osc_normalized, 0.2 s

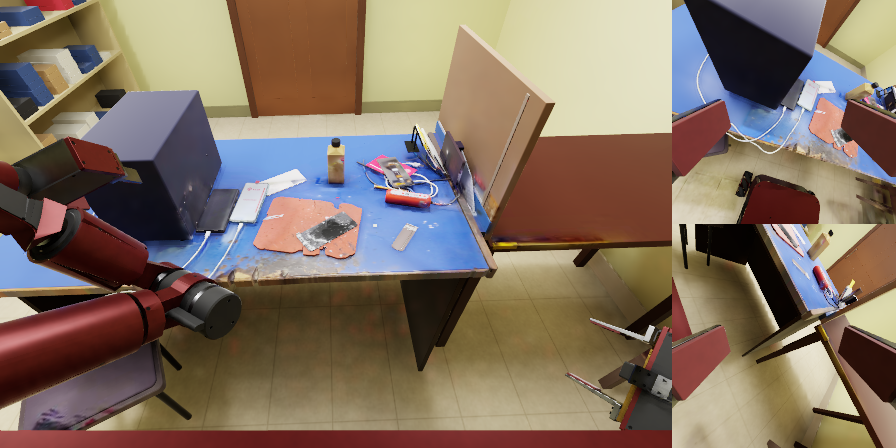R 313 -410 73, 75 46 -48, 66 -42 63, 92. L 498 381 276, 73 1 -68, 30 -90 32, 92. Base. Camera 94 -1 605, 70 1 -71, 0 -100 -2

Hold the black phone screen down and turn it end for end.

[-0.026, 0.063, 0.061, -0.001, -0.013, 0.121, -0.99, 0.000, 0.000, 0.000, 0.000, 0.000, 0.000, -0.99, 0.000, 0.000, 0.000]
